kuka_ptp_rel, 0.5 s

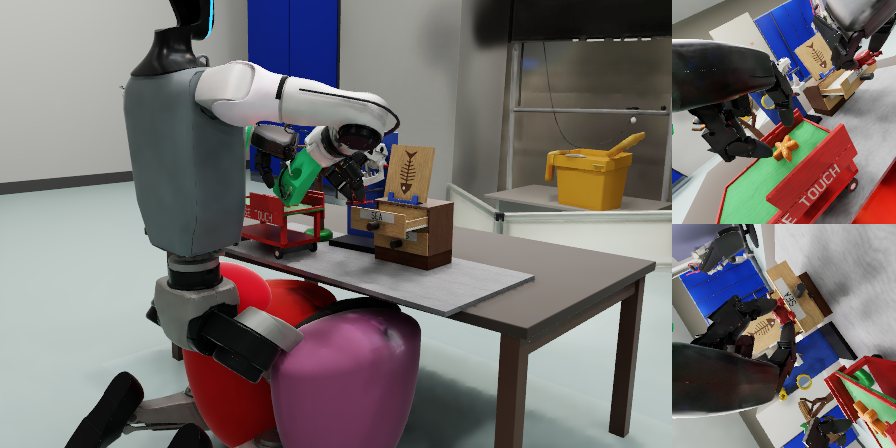R joints -59 -58 90 -32 -67 31 22, 303 -87 159, 61 -40 -69, 37 91 -20, 27, tips 4 68 132, 2 104 125, -42 41 60. L joints -48 78 -70 -23 29 5 4, 290 128 161, 32 12 -94, -41 91 -2, 39, tips 3 -61 131, -1 -109 127, -42 -40 59. Camera -521 -933 352, 66 72 -20, 74 -67 0

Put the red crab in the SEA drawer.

R: PTP_REL {A1 -4.71, A2 -3.11, A3 -3.23, A4 23.32, A5 13.65, A6 -20.06, A7 -23.03}
R: GRIP(0.0)
L: GRIP(44.4)
